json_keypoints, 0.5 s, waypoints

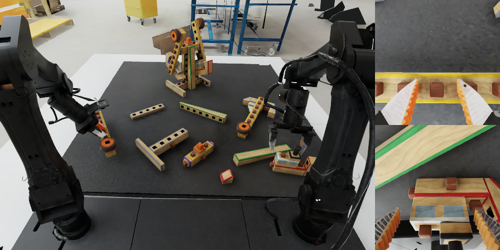R 242 -314 72, -45 8 -89, -17 -99 0, 80. L 332 325 66, 25 -41 -88, -87 -49 -2, 41. Camera -218 11 557, 77 0 -64, 1 -100 1
{"right": {"points": [296.4, -322.7, 179.0, 250.3, -264.5, 72.4, 233.4, -362.6, 72.6]}, "left": {"points": [302.1, 374.1, 171.4, 305.1, 310.6, 65.2, 358.2, 340.2, 66.5]}}

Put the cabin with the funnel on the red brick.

{"right": {"points": [298.0, -318.4, 249.8, 265.1, -262.9, 137.0, 250.0, -361.7, 137.0]}, "left": {"points": [301.2, 371.7, 163.0, 300.8, 304.0, 58.7, 358.4, 334.7, 59.0]}}
